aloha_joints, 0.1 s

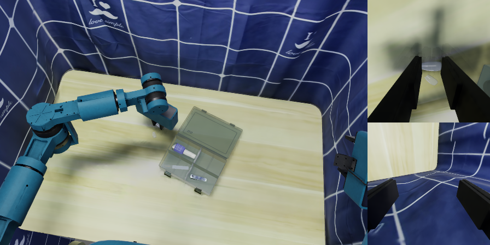R joints 79 108 64 116 -126 -38 35, 377 -395 362, 56 0 -83, 83 -1 56, 72. L joints 10 93 -2 -63 -80 88 -45, 522 113 29, 0 0 -100, -38 -92 1, 22. Camera 70 -46 1138, 39 6 -92, 15 -99 0
[0.182, 1.631, -0.037, -1.108, -1.395, 1.534, -0.777, 0.31, 1.380, 1.877, 1.125, 2.030, -2.197, -0.666, 0.619, 1.00]

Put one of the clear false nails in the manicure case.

[0.160, 1.627, -0.050, -1.124, -1.403, 1.552, -0.794, 0.25, 1.380, 1.877, 1.125, 2.030, -2.197, -0.666, 0.619, 1.00]
